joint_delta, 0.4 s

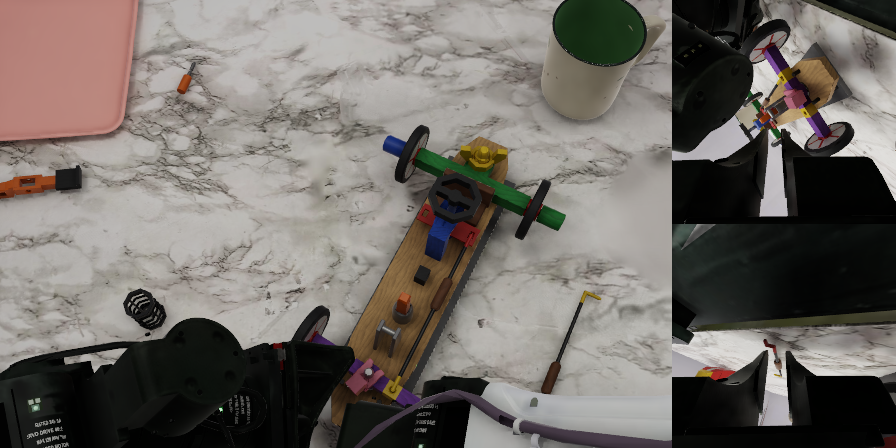R joints 80 98 46 -57 8 -76, 90 -148 17, 7 -33 -94, 42 86 -27, 19. L joints -68 52 22 -10 11 105, 122 34 119, 14 -77 -63, -1 63 -78, 12. Camera 1 -1 697, 41 6 -91, 4 -100 -5

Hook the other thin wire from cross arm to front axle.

R500502496497504494496 L500500500500500500499
